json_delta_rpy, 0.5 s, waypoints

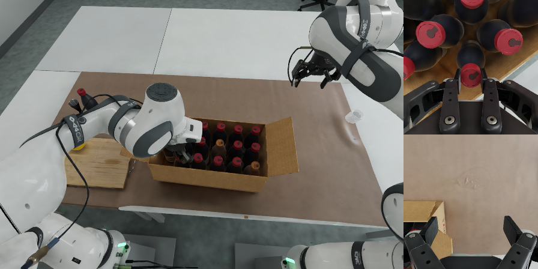R 550 -347 332, 0 -1 -100, -4 -100 1, 88. L 303 112 197, 0 0 -100, -72 -70 0, 32. Camera -7 -3 871, 52 5 -85, 7 -100 -1

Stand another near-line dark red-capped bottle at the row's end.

{"left": {"position": {"x": 0.6, "y": 0.2, "z": 99.1}, "rotation": {"roll": 0.0, "pitch": -0.1, "yaw": 0.0}, "grip": 0.00}}
